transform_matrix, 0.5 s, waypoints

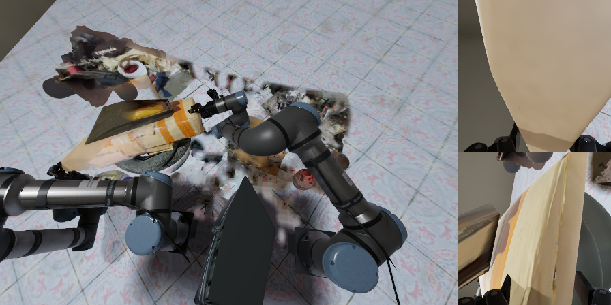R 596 340 263, -19 93 -31, 24 -26 -94, 69. L 225 953 265, 70 68 -23, -16 -16 -97, 52. Camera 84 5 1017, 37 11 -92, 12 -99 -7
right matrix: 0.953 0.237 -0.187 0.596 0.248 -0.262 0.933 0.340 0.172 -0.935 -0.309 0.263; gripper: 0.069
left matrix: 0.695 -0.164 0.700 0.225 -0.719 -0.164 0.676 0.953 0.004 -0.973 -0.231 0.265; gripper: 0.052

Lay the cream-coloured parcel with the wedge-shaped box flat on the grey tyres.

right matrix: 0.951 0.246 -0.188 0.596 0.251 -0.256 0.934 0.342 0.181 -0.935 -0.305 0.253; gripper: 0.028
left matrix: 0.694 -0.162 0.702 0.225 -0.720 -0.163 0.674 0.953 0.005 -0.973 -0.230 0.249; gripper: 0.015
